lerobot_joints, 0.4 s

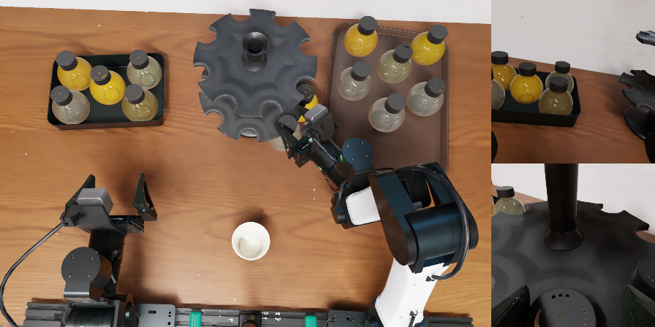R joints 16 116 32 76 -25 -3, 415 -69 115, 76 63 -13, 64 -77 -1, 60. L joints 1 0 1 -7 1 -10, 243 252 193, 100 1 -8, 2 -99 16, 93. Camera 37 26 905, 33 0 -94, 3 -100 2
{"right_j1.pos": 16.1, "right_j2.pos": 116.3, "right_j3.pos": 32.1, "right_j4.pos": 75.8, "right_j5.pos": -24.9, "right_j6.pos": -3.0, "right_grip.pos": 64, "left_j1.pos": 0.6, "left_j2.pos": -0.1, "left_j3.pos": 0.8, "left_j4.pos": -6.7, "left_j5.pos": 1.2, "left_j6.pos": -9.8, "left_grip.pos": 99}

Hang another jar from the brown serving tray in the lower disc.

{"right_j1.pos": 4.5, "right_j2.pos": 122.1, "right_j3.pos": 45.3, "right_j4.pos": 65.3, "right_j5.pos": -53.6, "right_j6.pos": -10.2, "right_grip.pos": 64, "left_j1.pos": 0.6, "left_j2.pos": -0.1, "left_j3.pos": 0.8, "left_j4.pos": -6.7, "left_j5.pos": 1.2, "left_j6.pos": -9.8, "left_grip.pos": 99}
